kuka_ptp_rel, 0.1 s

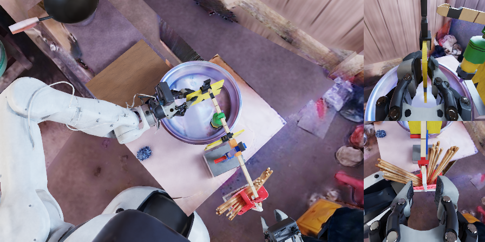R joints -33 27 17 -134 -19 -30 6, 299 -262 276, 47 67 -58, 82 -57 0, 38. L joints -7 -46 48 -102 -8 20 54, 514 119 254, 82 -58 2, -58 -82 0, 6. Camera 236 -1 1176, 19 12 -97, 51 -86 0

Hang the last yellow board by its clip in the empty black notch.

R: GRIP(38.4)
L: PTP_REL {A1 0.32, A2 -0.27, A3 -0.13, A4 -0.40, A5 -0.13, A6 0.75, A7 0.23}
L: GRIP(0.0)
